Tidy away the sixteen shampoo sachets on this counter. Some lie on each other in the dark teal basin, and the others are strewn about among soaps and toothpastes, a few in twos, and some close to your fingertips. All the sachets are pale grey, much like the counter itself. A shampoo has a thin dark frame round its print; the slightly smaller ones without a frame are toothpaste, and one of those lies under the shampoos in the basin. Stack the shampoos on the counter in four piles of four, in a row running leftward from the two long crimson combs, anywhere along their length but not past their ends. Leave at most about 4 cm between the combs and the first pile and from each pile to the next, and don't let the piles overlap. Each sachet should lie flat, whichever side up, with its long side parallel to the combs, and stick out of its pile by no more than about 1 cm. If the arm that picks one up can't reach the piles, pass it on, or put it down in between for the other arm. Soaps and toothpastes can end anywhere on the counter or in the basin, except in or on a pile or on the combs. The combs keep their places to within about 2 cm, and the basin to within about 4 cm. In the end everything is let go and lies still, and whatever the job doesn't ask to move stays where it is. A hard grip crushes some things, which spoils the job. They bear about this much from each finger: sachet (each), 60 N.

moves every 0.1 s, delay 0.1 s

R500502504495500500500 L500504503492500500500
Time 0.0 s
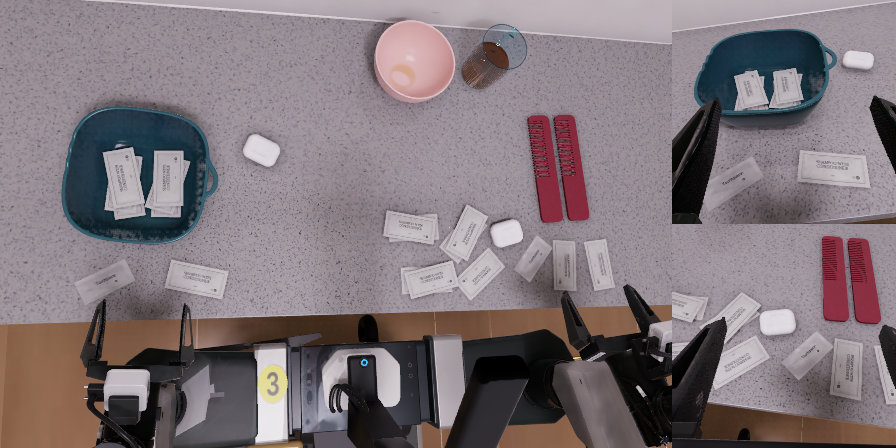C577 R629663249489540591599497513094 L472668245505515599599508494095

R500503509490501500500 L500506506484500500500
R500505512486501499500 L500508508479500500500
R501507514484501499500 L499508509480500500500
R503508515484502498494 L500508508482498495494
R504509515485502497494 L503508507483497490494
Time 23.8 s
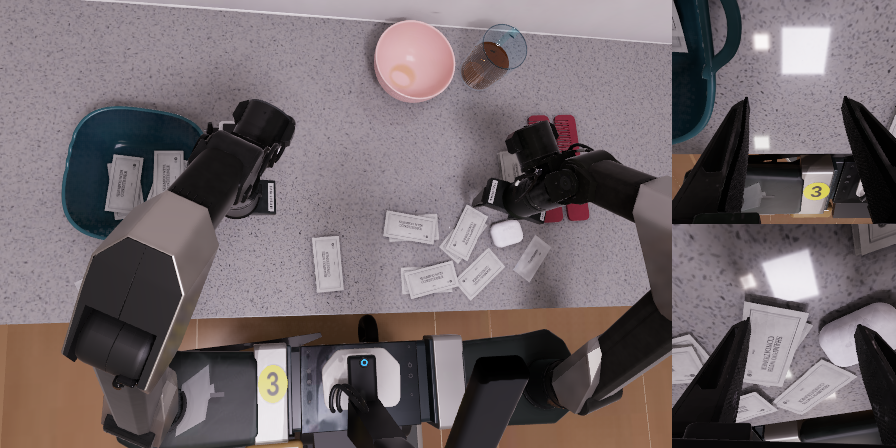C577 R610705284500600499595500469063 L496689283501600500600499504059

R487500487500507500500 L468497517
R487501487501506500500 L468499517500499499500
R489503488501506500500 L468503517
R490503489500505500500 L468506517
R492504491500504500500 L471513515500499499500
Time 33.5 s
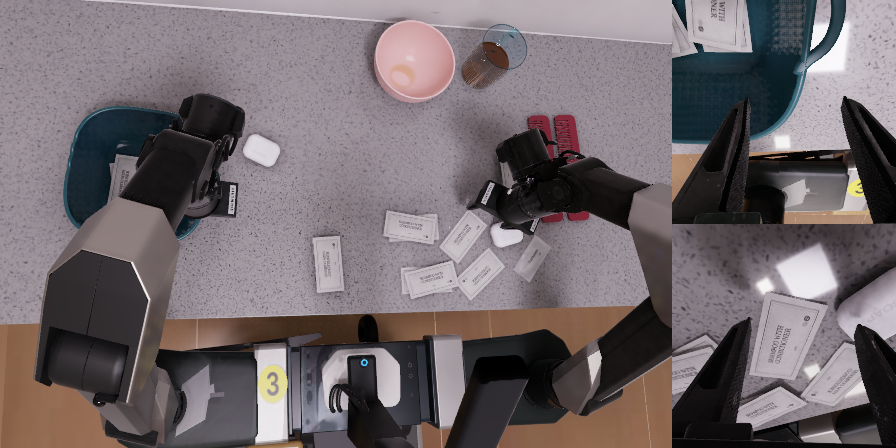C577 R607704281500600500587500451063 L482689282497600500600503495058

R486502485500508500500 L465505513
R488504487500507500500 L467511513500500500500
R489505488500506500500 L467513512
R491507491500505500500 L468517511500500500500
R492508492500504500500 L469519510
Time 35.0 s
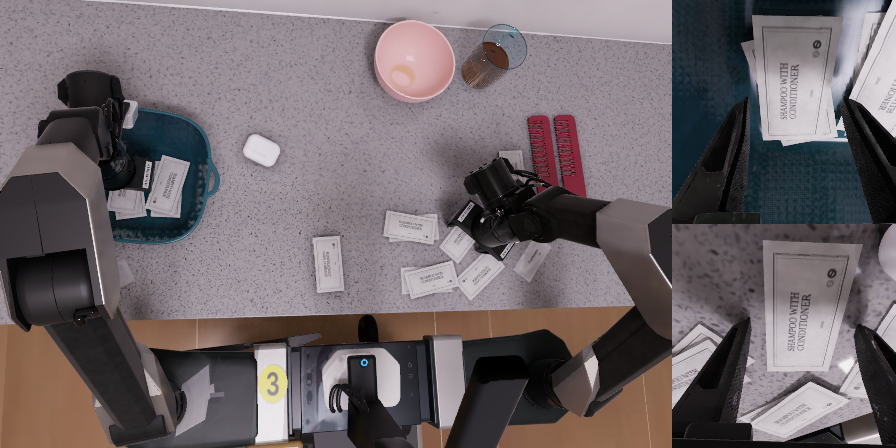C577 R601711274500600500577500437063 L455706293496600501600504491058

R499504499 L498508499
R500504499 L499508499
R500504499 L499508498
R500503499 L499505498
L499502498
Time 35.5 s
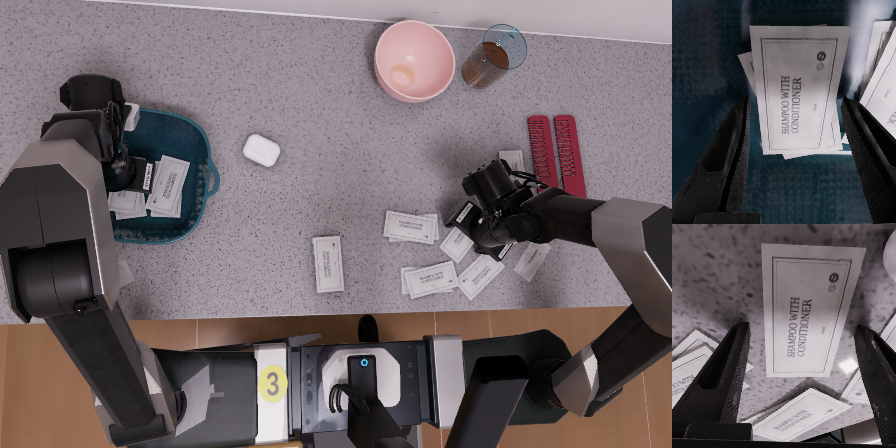C577 R601713274500600500577500437063 L454709293496600501599504491058

L499501499
hold
R499501499500500500474 L499502499
R499501499500500500474 L499503499
R500500499499500500485 L500502499500500500479
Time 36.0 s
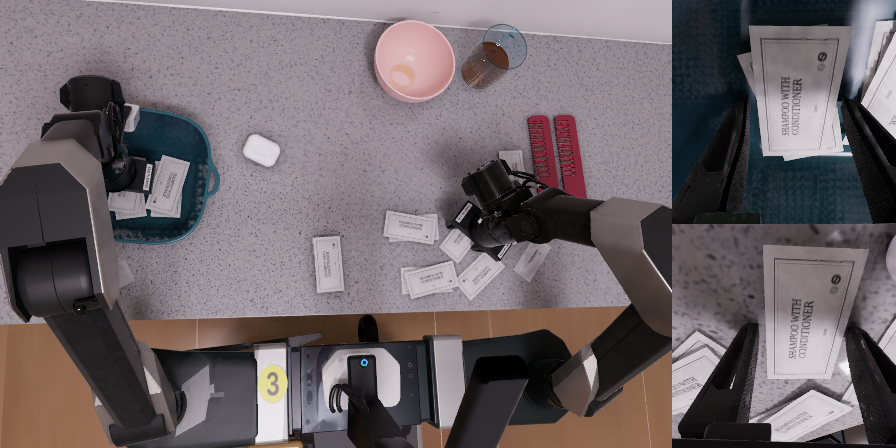C577 R600713274500600501578501437046 L454710293497600501599503491058

R500500499499500500491 L500501499500500500479
R500500499500500500492 L500501499500500500488
R501500499500500499492 L500501500500500500491
L500500499500500500491
L500500499500500500492
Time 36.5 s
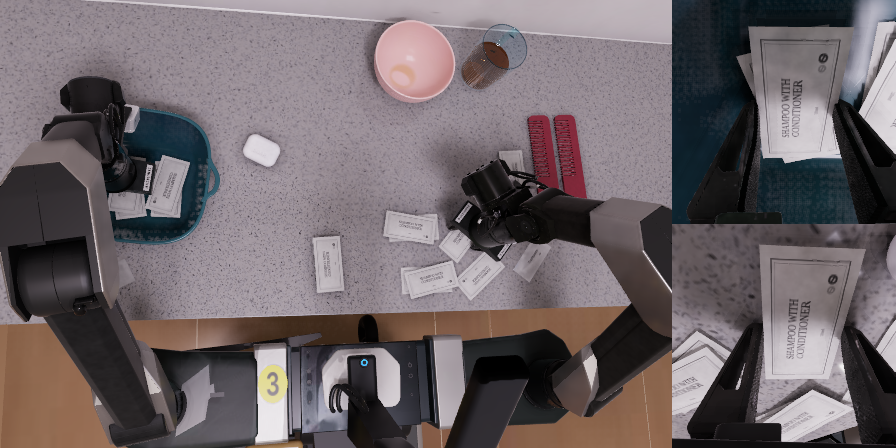C577 R600713274500600501578501437046 L454710293497600501599503491046

R500497500 L501491499499500500475
R500493500 L502482499
R500487502 L510473499501499500490
R500483506 L518468498503498500490
R503481511502496502490 L524470495
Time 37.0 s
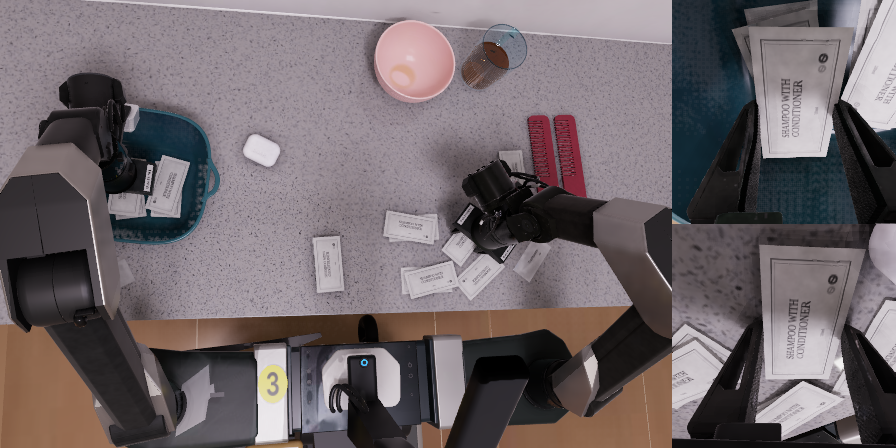C577 R601710273501600498578498437046 L458703291497600499600503493046

R506482513502493502490 L526473494501499500490
R509486517502492501490 L528477492
R511489517502491501490 L529478492501500500490
R512493518502492501490 L531481491502499499490
R513494518502492501490 L532483491
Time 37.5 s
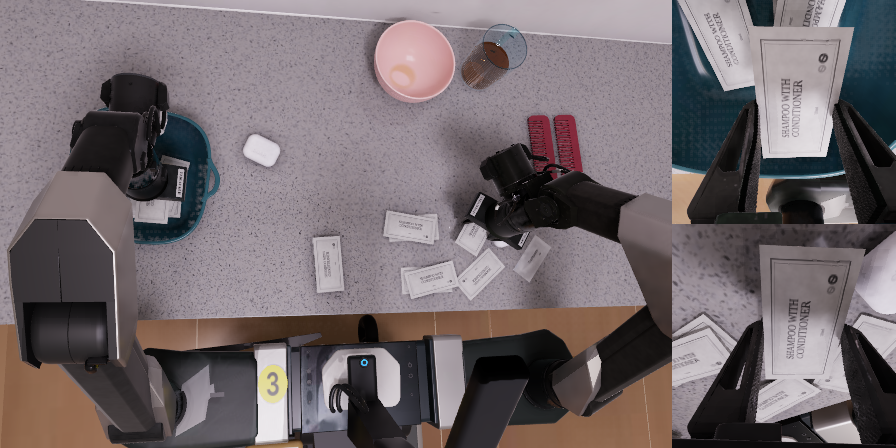C577 R606705278501600499587499451046 L471692286498600500600502497046

R512496519501491501490 L533488489501500500490
R513497518501491500490 L534491488
R513498518501492500490 L535495487500500500490
R513497517501492500490 L535497487
R513497518502491501490 L535500486500500499490
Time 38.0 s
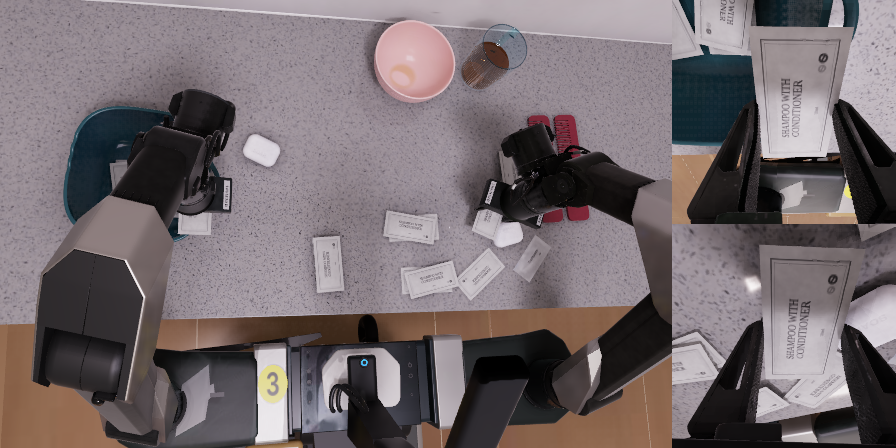C577 R611704285501600499595499468046 L487689281498600500600502500046

R513497518502491501490 L535501486
R514497518501492500490 L534503487500500500490
R514497518501491500490 L534505488501499500490
R514498518501491500490 L534508487
R514498518501491500490 L534510486500500500490
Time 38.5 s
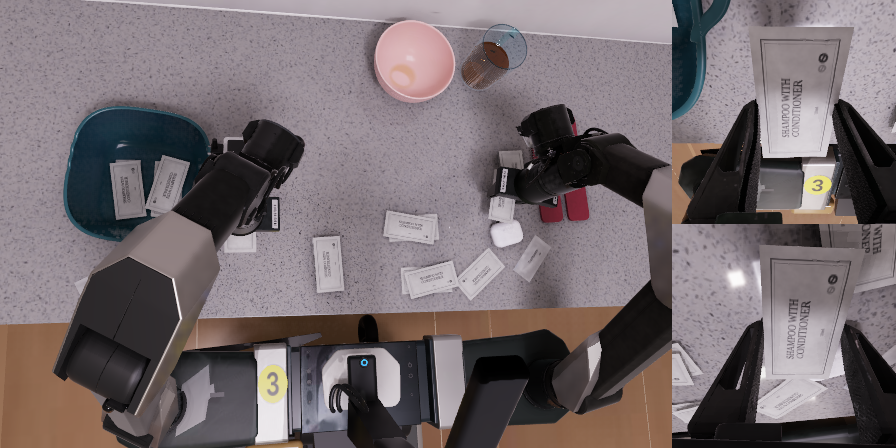C577 R618703292501600499599499485046 L504690274499600501600501504046

R513498518501491500490 L534511487
R513498517502492501490 L533512487499500500490
R512499516502493501490 L532512487
R512500515501493500490 L533512488500500500490
R510502513501494500490 L534511488501499499490
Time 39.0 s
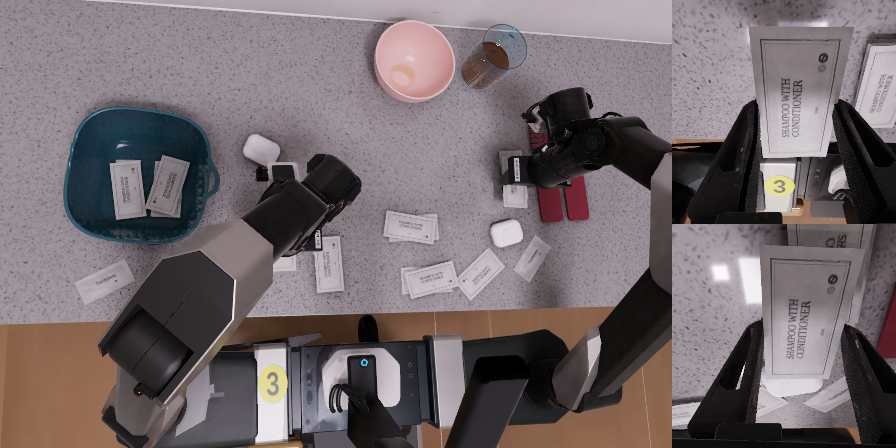C577 R623703299500600499600500502046 L519696267499600499600501507046

R510503512501495500490 L535511488
R508504510501495500490 L533511489500500500490
R506504508501496500490 L529511490
R503503506 L520508494
R502503506 L515508495501500499490
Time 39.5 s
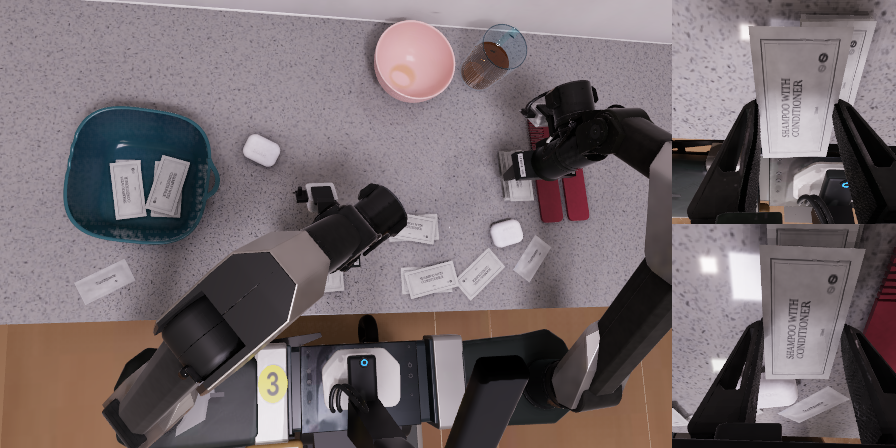C577 R626705301501600498600500509046 L532702262499600499600501508046

R502503505 L514508497
R502503505502499500490 L513508496
R502502504 L508509497500499500490
R501503503 L505508499
R501502503 L504508500
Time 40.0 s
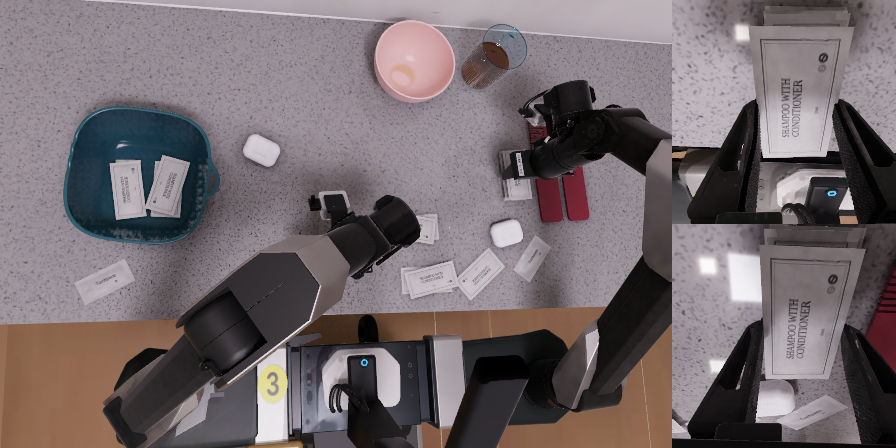C577 R626707302501600499599500510046 L537705261501600500600499510046

R501502503 L502507499
R501502503 L501507498
R501503502 L501507499
R501502502 L501507499
R501501502 L501504499
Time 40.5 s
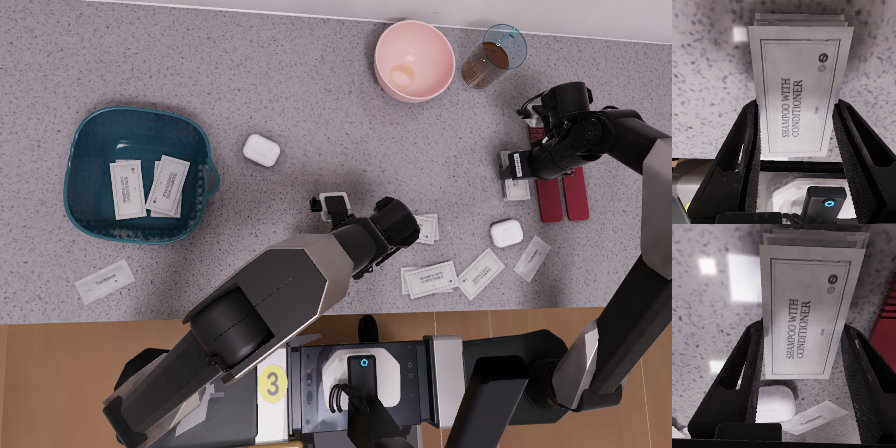C577 R626708302501600499599500510046 L538709261501600500600499510046

R501499503
R501499503
R501499503
R501499503
R501499503
R501499502
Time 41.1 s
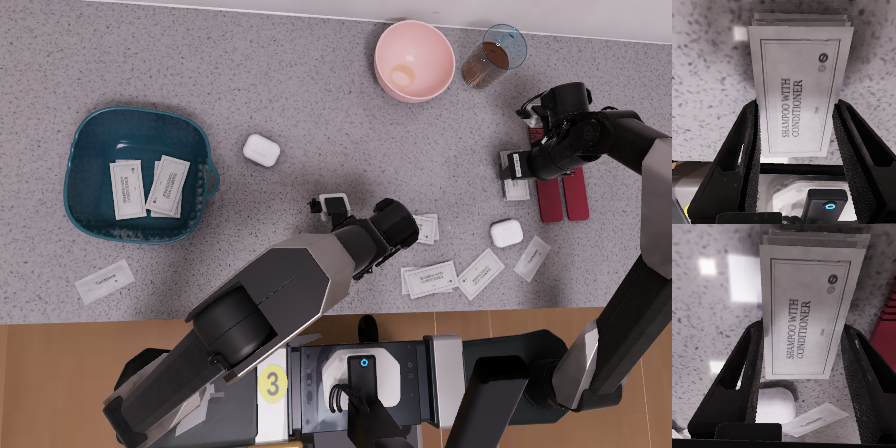C577 R626709303500600499599500510046 L538709261501600500600499510046

hold
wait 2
R501499500500500500514 L500500500500500500514
R500498500500499500514 L500499500500500500514
R498490499500500500511 L499491501500500500511
R496482499 L498484501
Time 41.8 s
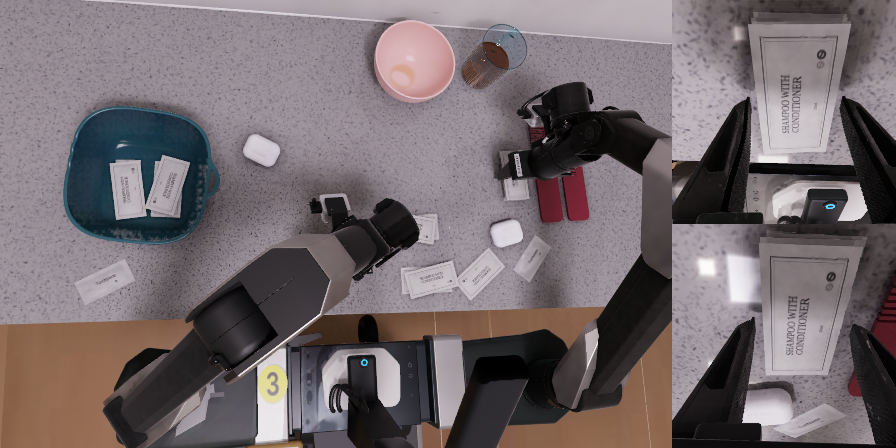C577 R627708303501600499599500511059 L537709261500600499600500510058

R485481494 L492479506501502499500
R474485489 L485477510501503499500
R467491485 L477480513500502499500
R466496482 L474484515500502499500
R466499482 L472487515500502499500
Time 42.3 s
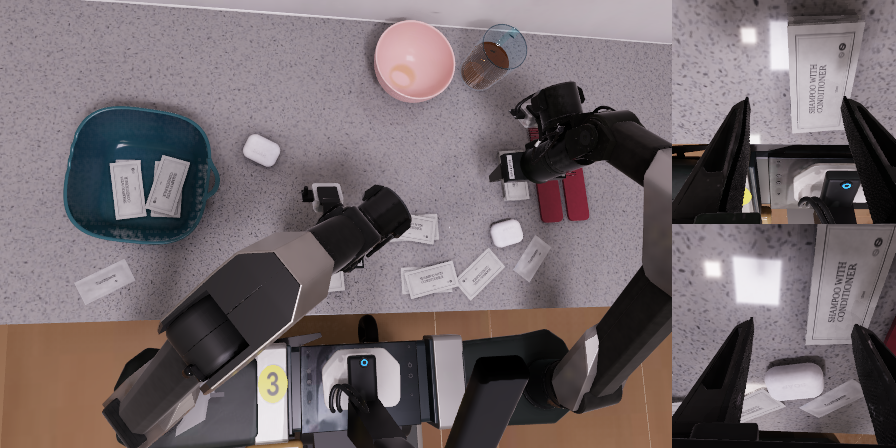C577 R616702298500600500600500509060 L530699265501600501600499504058

R466500483 L472489513500502499500
R466500484500499500505 L471490513500501500500
R467500483500499500505 L471489513500501500500
R467500483 L471489513500502499500
R466500483 L472489513500502499500
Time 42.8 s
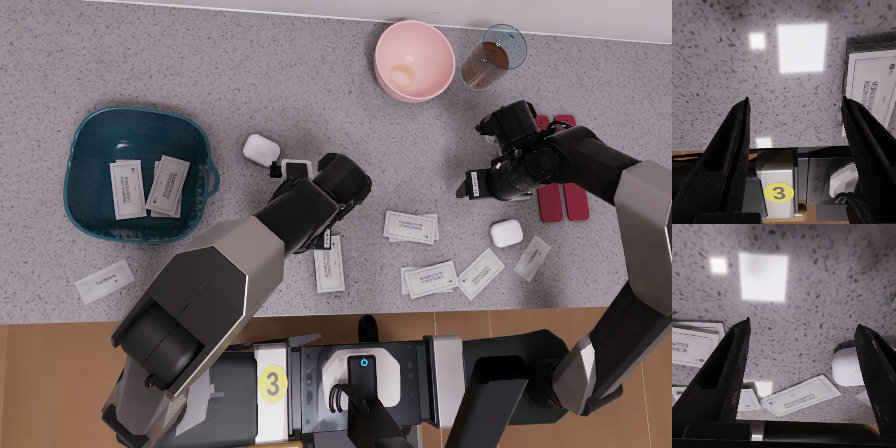C577 R601702291500600500600500508064 L517695272501600501600499498058

R466500483 L471490513500501499500
R466501483 L472490513500502499500
R467501484 L471490514500502499500
R466501484 L471490513500501499500
R466501484500499500505 L471491515500501499500
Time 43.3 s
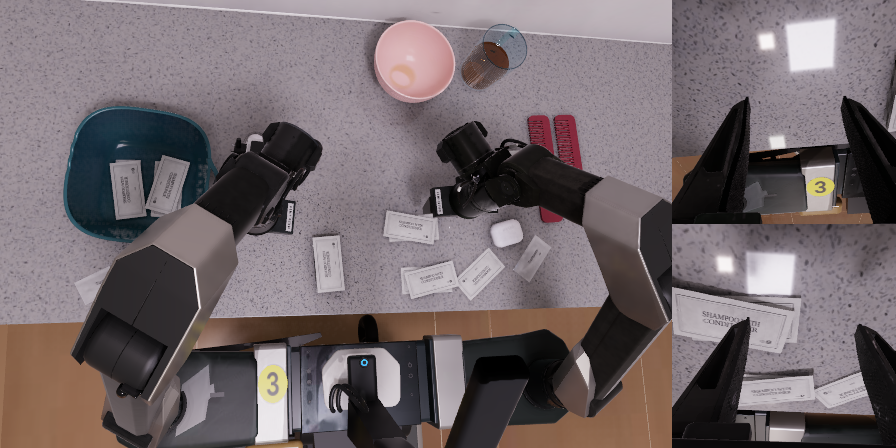C577 R585702284500600500600500508064 L503691277501600500600499492058

R466501483500499500505 L471492515500502499500
R467501483 L471495515501501500500
R467501482 L471496514500501500500
R467501483 L471497514500502499500
R467501483 L471499515500501499500
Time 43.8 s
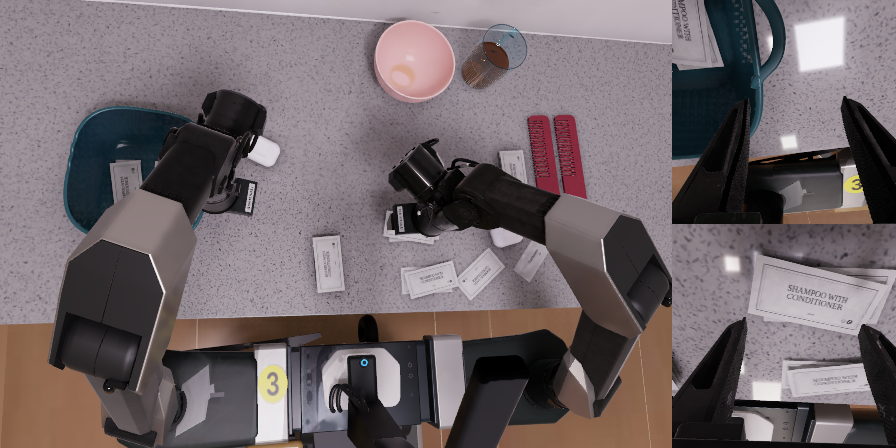C577 R569702276500600501600500508068 L490688284502600500599498486058

R467502483 L470503514500501500500
R467502482 L471505514500502499500
R467502482499499500505 L473510513500502499500
R467502483499499500505 L474515512
R467502483 L479522509500501500500
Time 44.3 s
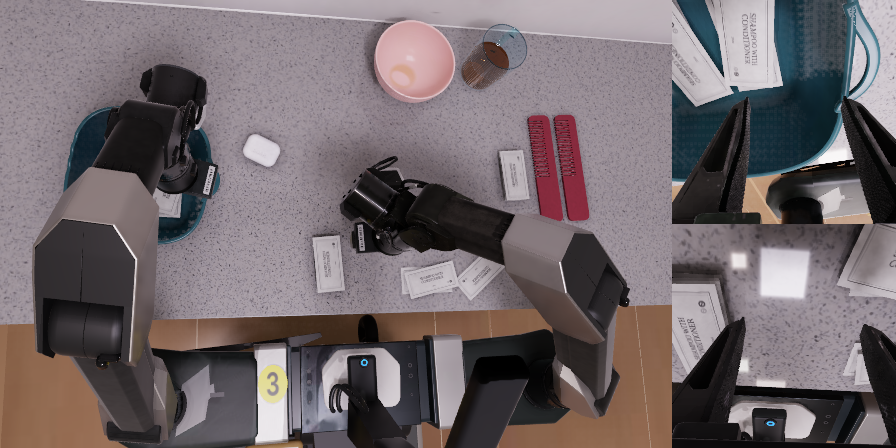C577 R553702269499600500600501508073 L477692291502600500598498481058

R466503482 L483526507500502499500
R469508483 L487527503498503499500
R473512485 L490524502
R483511489 L494516501
R490512493 L496512500500501499500
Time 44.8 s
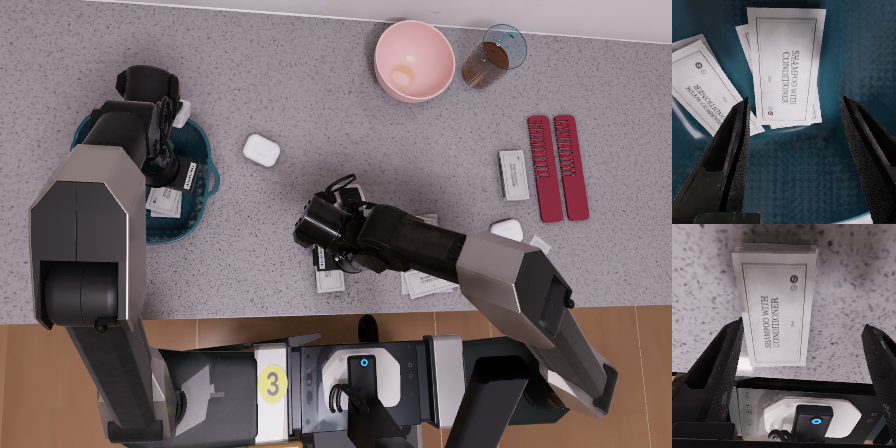C577 R540705263499600500600501509073 L472703293502600499597498478058

R493514495 L496511500
R494513495 L497511499
R495512496 L498511498
R498510497 L499509499
R499509498 L498507499499501500500
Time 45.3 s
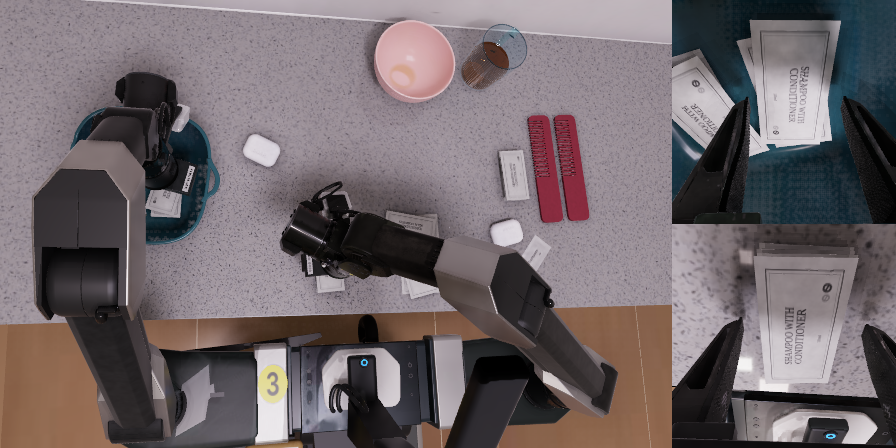C577 R538710262499600500600501509073 L471708294503600500597497477058

R500508497 L498506499
R500508498 L499506499
R501508498 L499506499
R501508498 L499506499
R501505498 L499504499
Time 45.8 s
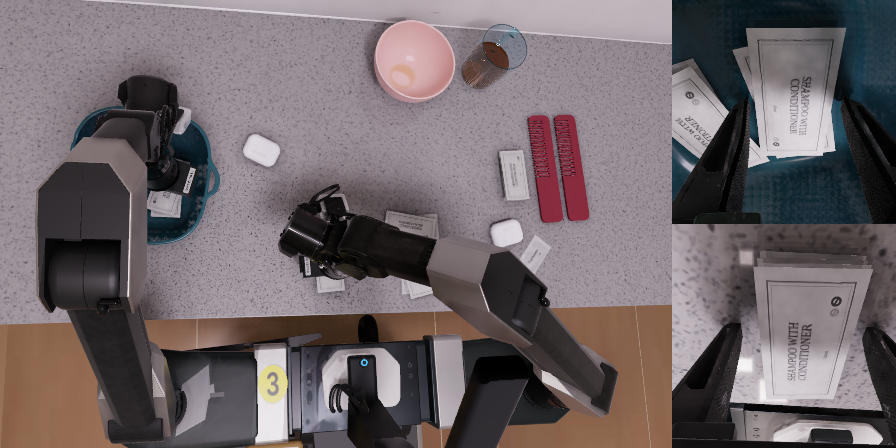C577 R537713262499600500600501509073 L471710294503600500597497476058

R501504498 L499502499
R501504498 L499501499
R501505498 L499501499
R501505498 L499501499
R501504498 L499501498
R501504498 L499501499
R501504498
R501504498
R501504498
R501504498500500499462 L500501499
R501505498500500499462 L500502500
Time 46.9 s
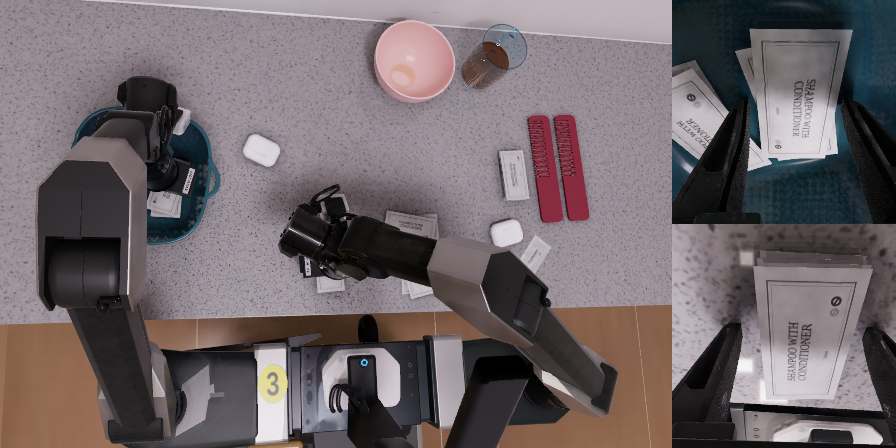C577 R537713262498600500600502509060 L471710294503600499597497476058

R501505498499500498476 L500502499500500500479
R501504498499500499489 L500502499500500500479
R501505498500500499489 L500500500500500500488
R501505498500500499489 L500500500500500500491
R501505498 L500499501500500500491
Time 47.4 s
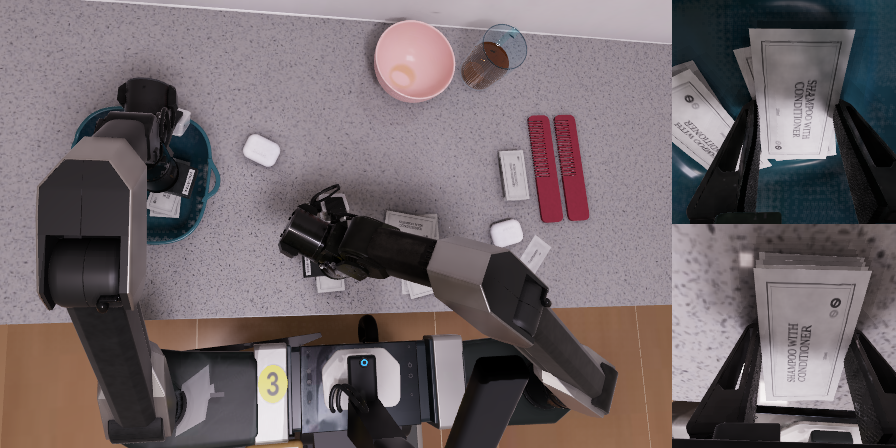C577 R537713262499600501600501509047 L470711293503600499597497476046

R501505498 L500499501500500500492
R501505498
R501504498
R501505498
R501505498
R501496498 L500491500500500500475
R502487498 L501482500
R510479503 L506467500502497500490
R514473509 L511455500503495500490
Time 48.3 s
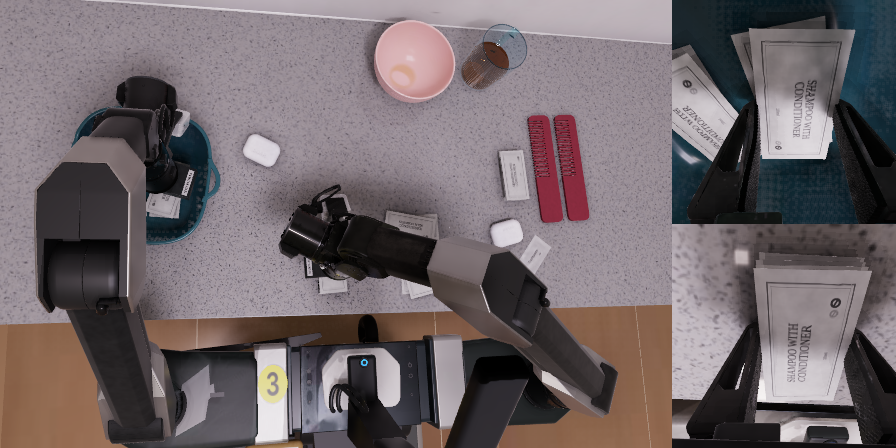C577 R539711261501600500600499509047 L471706292502600496598497478046

R521475515 L517455497503497500490
R528484518 L520461496503497501490
R519491513 L514477497
R518493512 L517484496503499500490
R523495515 L524486491502497500490
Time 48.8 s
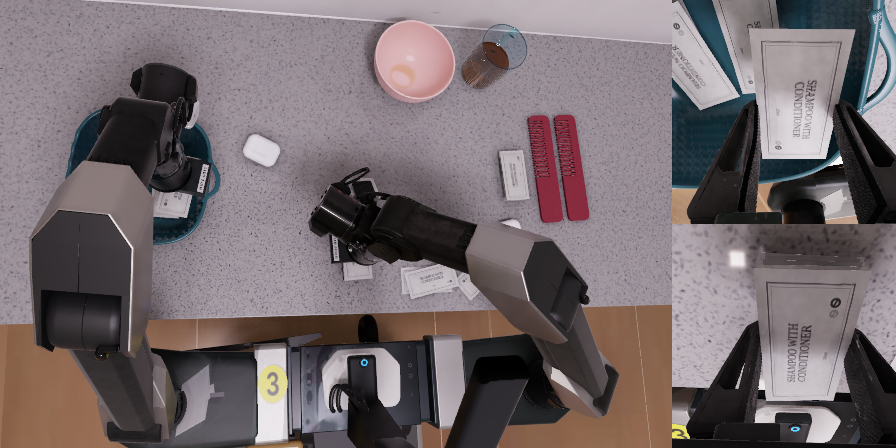C577 R549706267501600500600499510047 L478692289503600498599497485046

R529495517 L531488487502498500490
R531494520 L532492485501499501490
R530494519 L533497485501499501490
R530495519 L534499485501498500490
R529495518 L533501485501498500490
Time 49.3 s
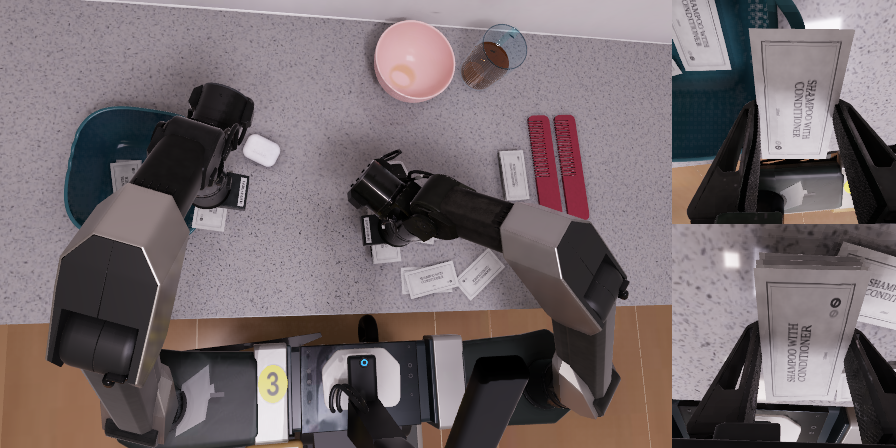C577 R563706276501600500599499510047 L493689282502600499600498491046

R530495518 L532502485501498500490
R530495519 L532505485501499500490
R529495519 L531507485501499500490
R529495519 L531510485501498501490
R530496518 L531511485501498501490
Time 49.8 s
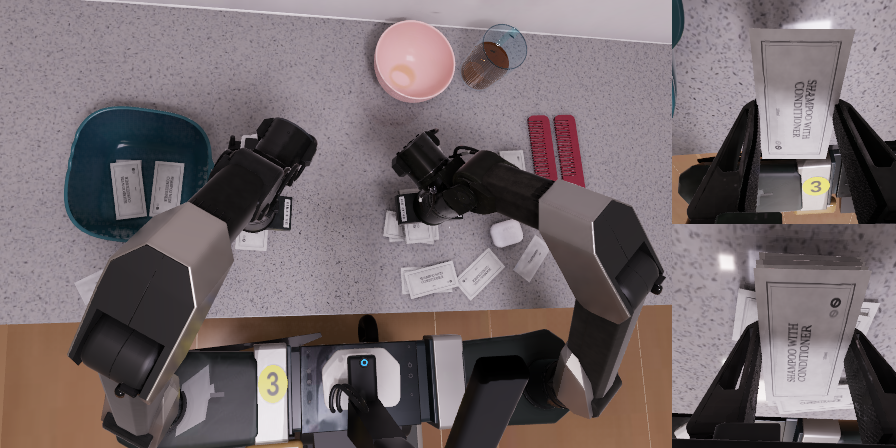C577 R577705284501600500599499510047 L508692275502600500600498498046

R530496519 L532512485501499500490
R530496519 L531511485501498500490
R530496519 L530512485500498500490
R530496518501502501490 L531512486500498500490
R530496518 L531512486501498501490
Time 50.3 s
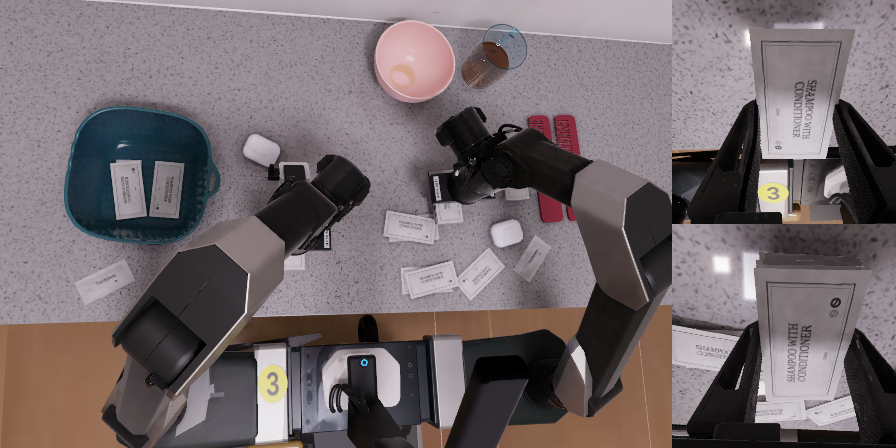C577 R592705293500600499600500510047 L522698268501600499600499504046

R530496518 L531512486501498500490
R528498518 L530512487501498499490
R525499517 L526512489
R517499512 L518509493501500500490
R512502509 L513509496501499500490
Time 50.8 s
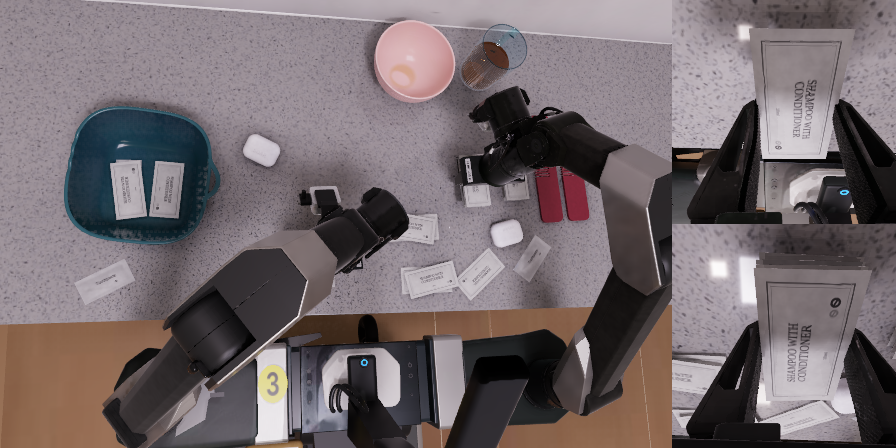C577 R604706300500600500600500508047 L534705262500600499600501508046

R509504508 L511510498
R509505507 L510510498
R505505505 L506509498
R502505503 L504507499
R501506501 L502506499
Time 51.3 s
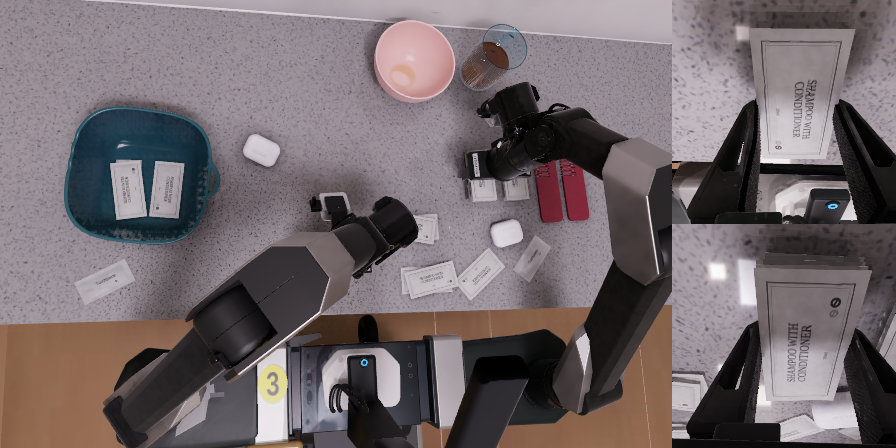C577 R607709302500600500600500508047 L537709261500600499600500509046

R501505501 L502505499501499500490
R501504501 L501506500
R501504501 L502506500
R501504500 L501505500
R500501500 L501502500
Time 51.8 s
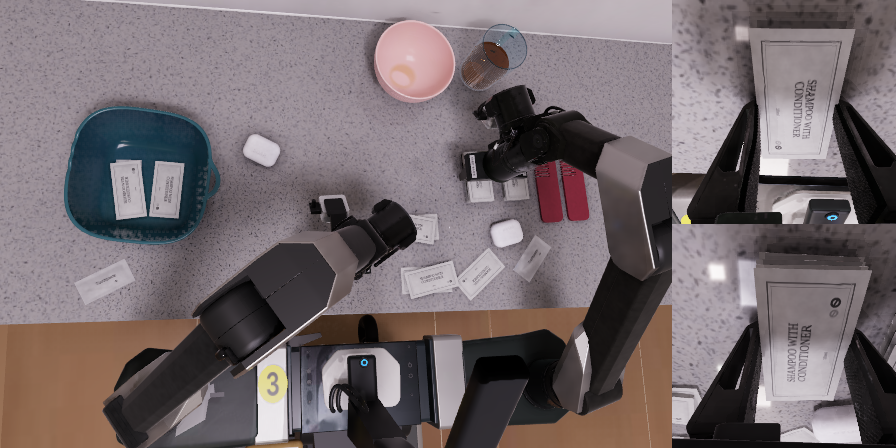C577 R608712302500600500600500508047 L538713261500600499600500510046

hold
R500498501
R500497501
R500498501
R500498501
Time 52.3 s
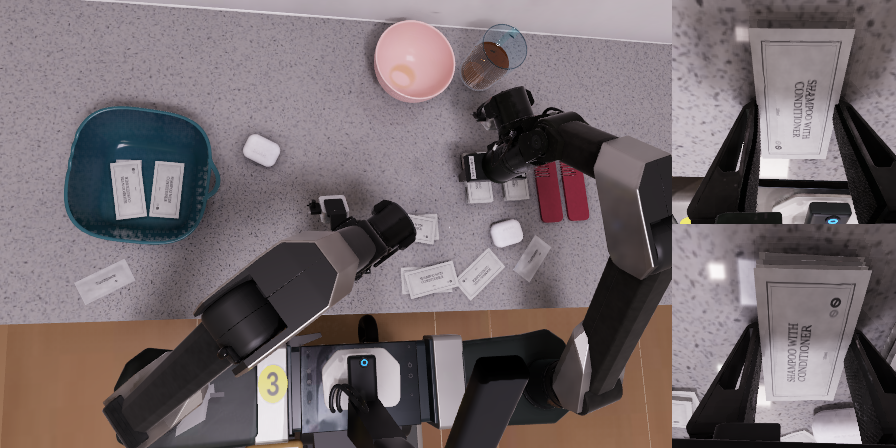C577 R608713302500600500600500508047 L538713261500600500600500510046

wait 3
R500498500500501500514 L500499500500500500514
R500498500500501500513 L500499500500500500514
R500493500500500500510 L499489501500500500511
R499488500 L498480501
R495484498500495500500 L490473506
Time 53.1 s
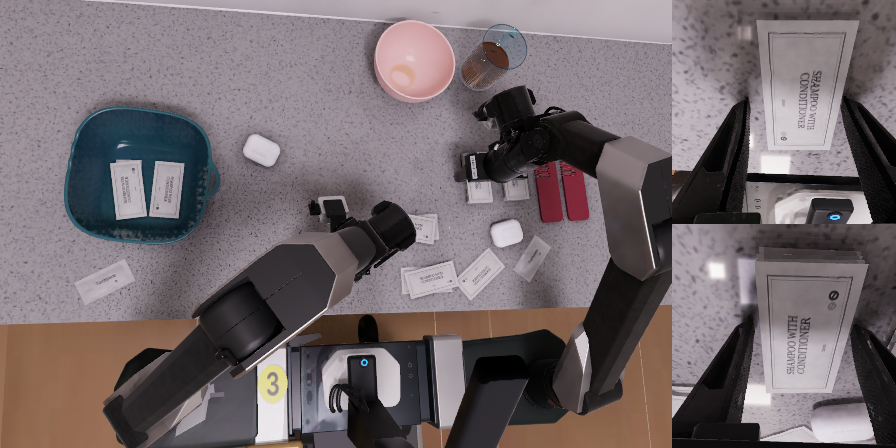C577 R608710302500600500600500508059 L537710261499600499600501509058

R491482495500490500500 L482472509
R488486493500488500500 L473477513500498499500
R485491492501486500500 L469482515
R485495490500485500500 L466485514
R486497489500486500500 L466487512
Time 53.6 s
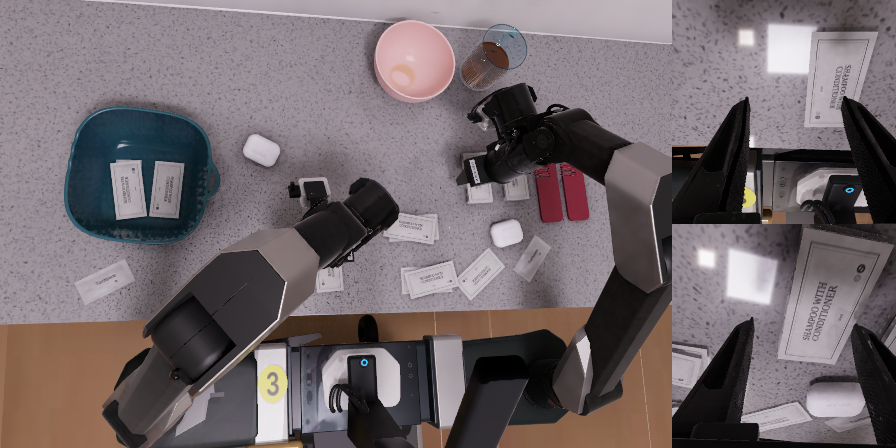C577 R603705299499600500596501529059 L525699266500600501600500509058

R486499489500486499500 L466487513500497500500
R486500488500486499500 L466487513
R485500489500485500500 L466487512
R486500489500485500500 L466487512
R486500489500486500505 L466488513
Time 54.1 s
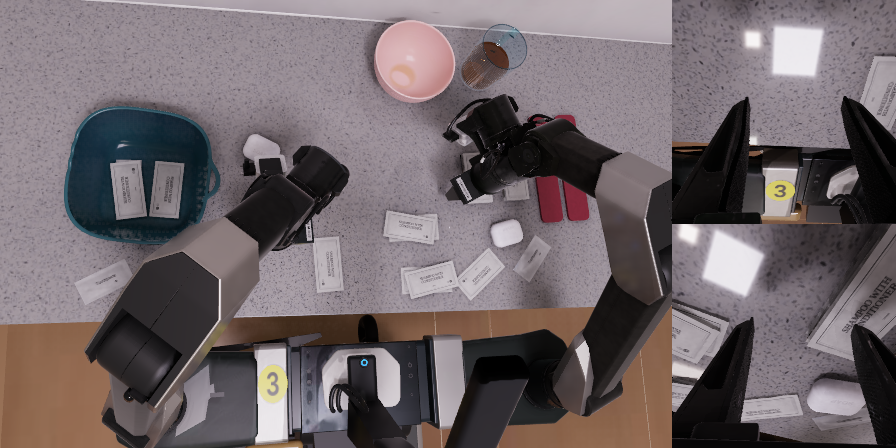C577 R597704294499600500585501552059 L509693272500600501599500510058

R485500489500486499505 L466489514500497500500
R485501489500486499500 L465491514500497500500
R485501489500485500500 L465492514
R486501489500485500500 L465494514500497499500
R486500489500486500500 L465496515500497499500
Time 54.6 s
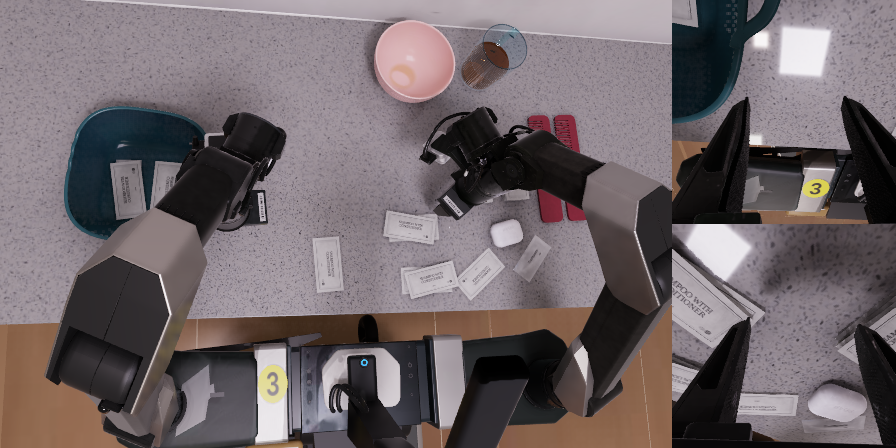C577 R590704290500600500570500572064 L493689278500600500599500512058

R486500489500486500500 L464499515
R486500489500485499500 L464500515
R486501489500485499500 L464504514499497500500
R485501489500486500500 L465508514499497500500
R486501489500486500500 L466513513
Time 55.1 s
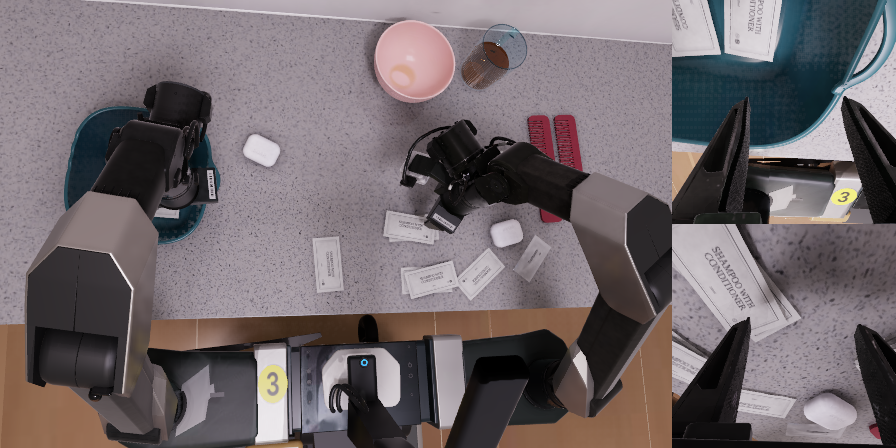C577 R584704285499600500550500587064 L476690285499600500599501513058

R487502488500485499500 L467516512500497500500
R486503488500485499500 L469520512500497500500
R486504489500486500500 L470522511
R487507490500486500500 L472525509
R489509490499488499500 L475524507
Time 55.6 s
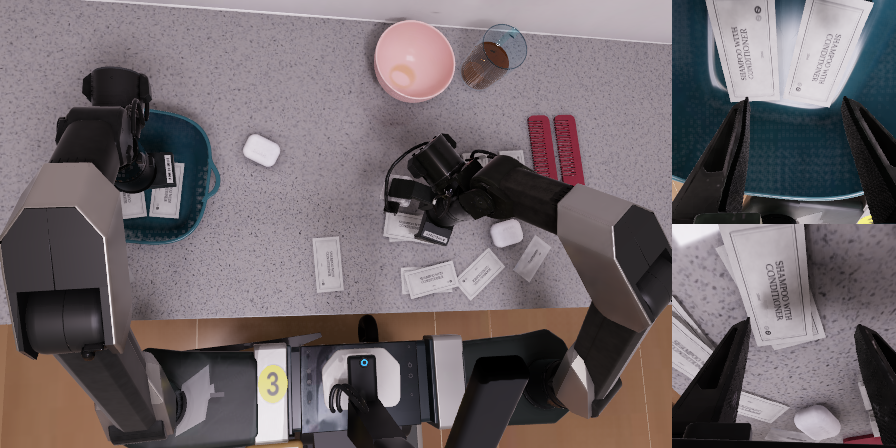C577 R577704281499600501526500596064 L462698292499600502599501515058

R493508492499492499500 L484517504499498499500
R495509495500494499500 L488515502
R497509497500496499500 L490515502
R497509496499497499500 L491515502
R498509497 L494514500
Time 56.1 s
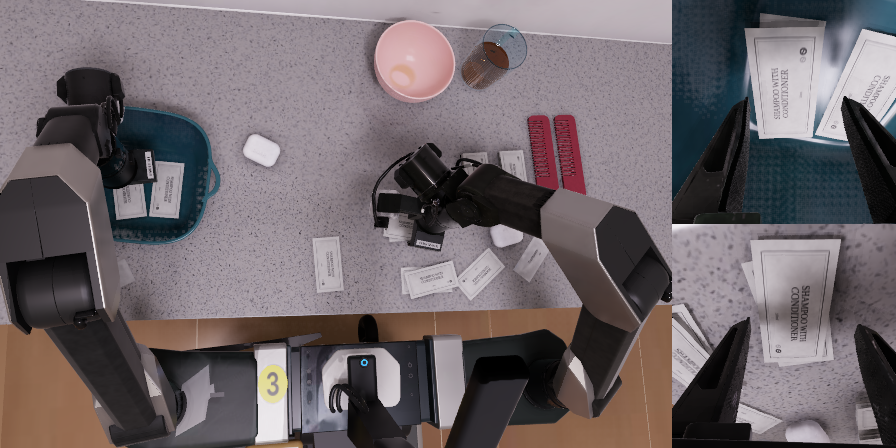C577 R575708279500600500517500599064 L456705294499600501599500516058

R499508497 L497512500
R500507497 L498510499
R500506498500498500500 L498509499
R499506498 L498508499
R500507498 L499509499
